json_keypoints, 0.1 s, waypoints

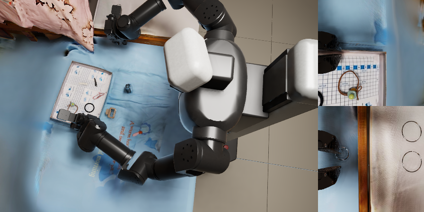R 470 -391 96, 1 -23 -97, -100 -2 0, 26. L 634 122 88, 64 -4 -77, -7 -100 -1, 3. Camera 137 279 1263, 4 -26 -96, -99 -16 0
{"right": {"points": [469.0, -363.2, 212.5, 492.5, -390.7, 95.9, 446.9, -391.4, 95.8]}, "left": {"points": [557.4, 126.3, 180.2, 633.6, 110.0, 88.3, 635.3, 133.1, 88.5]}}

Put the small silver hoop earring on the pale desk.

{"right": {"points": [468.9, -356.4, 214.2, 492.3, -382.2, 97.1, 446.2, -383.6, 97.3]}, "left": {"points": [557.8, 126.7, 180.9, 634.1, 111.1, 89.1, 635.5, 131.1, 89.0]}}
